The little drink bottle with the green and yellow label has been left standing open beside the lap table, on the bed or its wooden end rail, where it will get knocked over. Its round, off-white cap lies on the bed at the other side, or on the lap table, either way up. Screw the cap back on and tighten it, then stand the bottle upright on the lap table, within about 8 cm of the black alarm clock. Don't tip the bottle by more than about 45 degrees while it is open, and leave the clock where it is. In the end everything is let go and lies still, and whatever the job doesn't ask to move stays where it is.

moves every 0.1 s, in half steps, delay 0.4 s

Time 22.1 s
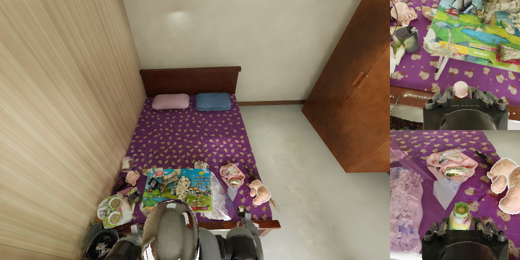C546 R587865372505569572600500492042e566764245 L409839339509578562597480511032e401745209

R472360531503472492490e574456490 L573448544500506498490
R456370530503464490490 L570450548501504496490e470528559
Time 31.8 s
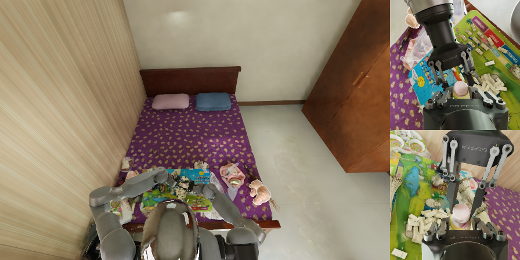C546 R463818400430555545518453587043e572764297 L469810395542590515439540431032e372711328

R506504503 L494498501499506504490
R504504501 L494496499
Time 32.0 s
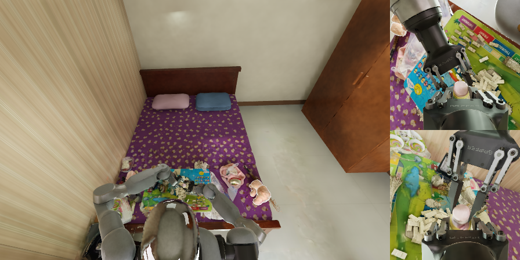C546 R463818400430555545518453586043e572764297 L469810395537592509427535442032e376710332

R504504501 L494492497
R506504501 L494494497
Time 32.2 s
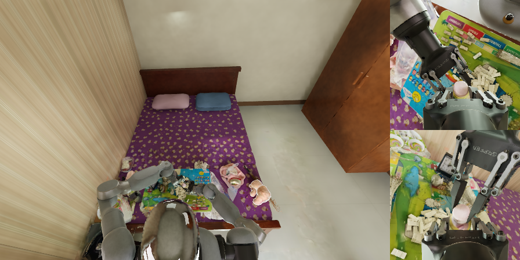C546 R464818401430555545518453586043e572764297 L469810395533594506419531451032e378709334

R506506501 L494496497
R508508501 L496496497
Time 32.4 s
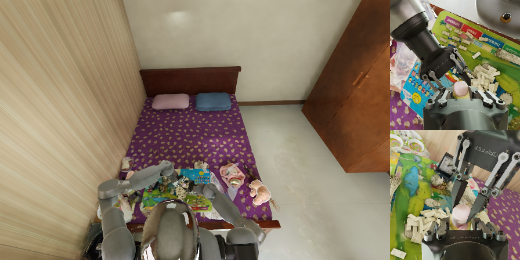C546 R464818401430555545518453586043e572764297 L469810395533594506419531451032e378708334

R508508501 L496496497
R508508501 L496498497
